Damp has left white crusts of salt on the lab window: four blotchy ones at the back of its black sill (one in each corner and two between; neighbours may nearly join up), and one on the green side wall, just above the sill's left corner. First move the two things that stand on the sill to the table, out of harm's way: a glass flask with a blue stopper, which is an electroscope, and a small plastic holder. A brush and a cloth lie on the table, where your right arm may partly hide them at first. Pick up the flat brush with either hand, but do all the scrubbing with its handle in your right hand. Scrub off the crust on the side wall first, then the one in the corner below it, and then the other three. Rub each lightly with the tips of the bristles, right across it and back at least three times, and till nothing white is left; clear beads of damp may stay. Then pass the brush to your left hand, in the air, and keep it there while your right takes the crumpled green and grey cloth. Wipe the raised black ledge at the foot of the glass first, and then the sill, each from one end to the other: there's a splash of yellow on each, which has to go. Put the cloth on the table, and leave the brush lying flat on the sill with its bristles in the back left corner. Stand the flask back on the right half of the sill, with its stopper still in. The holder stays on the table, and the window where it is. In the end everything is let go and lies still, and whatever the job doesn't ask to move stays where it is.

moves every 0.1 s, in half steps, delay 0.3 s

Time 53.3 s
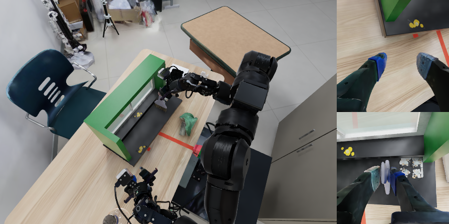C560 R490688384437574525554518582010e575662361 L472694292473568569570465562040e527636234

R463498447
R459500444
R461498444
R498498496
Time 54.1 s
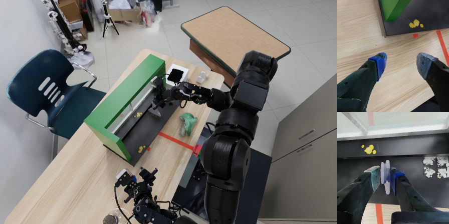C560 R483688373437574524553518583010e570663355 L472694292473568569570465562040e527636234

R537500556
R504500504
R472500458
R464500440
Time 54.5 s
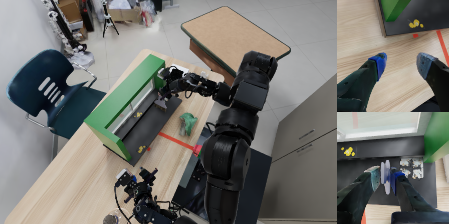C560 R490688384437574525554518582010e575662359 L472694292473568569570465562040e527636234

R462498445
R459500444
R461500444
R497498495
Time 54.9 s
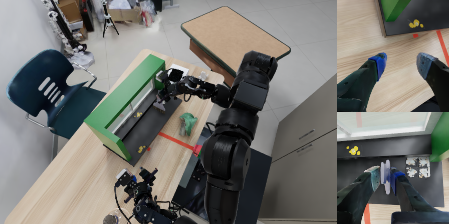C560 R486688378438573527555517582010e573662357 L472694292473568569570465562040e527636234

R528498544
R536498558
R536500554
R537500556
